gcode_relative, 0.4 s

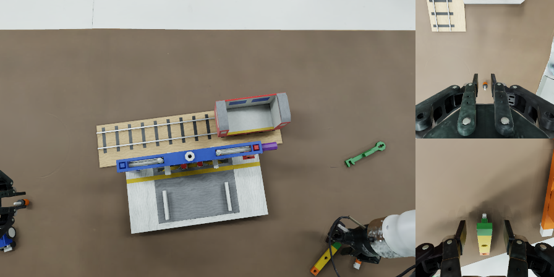R 275 -366 19, -29 23 -93, -64 -76 1, 48. L 416 403 260, 0 0 -100, -99 -13 0, 23. Camera 454 15 873, 15 -1 -99, 0 -100 1

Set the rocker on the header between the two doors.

T1 G91 G1 X0.0 Y0.0 Z0.0 A0.0 B0.0 C0.0 S0.0
T2 G91 G1 X-0.5 Y-0.3 Z0.2 A0.0 B0.0 C0.0 S23.5
